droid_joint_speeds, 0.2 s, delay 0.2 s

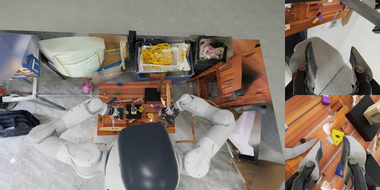R joints -5 -44 -47 -83 -96 -16 -53, 296 -130 97, -35 75 -56, 62 64 46, 28. L joints 41 -21 -6 -112 -54 18 -39, 281 131 187, -5 -75 -66, 36 -63 69, 55. Camera 73 3 1325, 30 1 -95, 4 -100 0

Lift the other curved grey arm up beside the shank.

[0.39, 0.22, -0.19, -0.59, -0.59, -0.11, 0.36, 0.77, 0.00, 0.00, 0.00, 0.00, 0.00, 0.00, 0.00, 0.56]
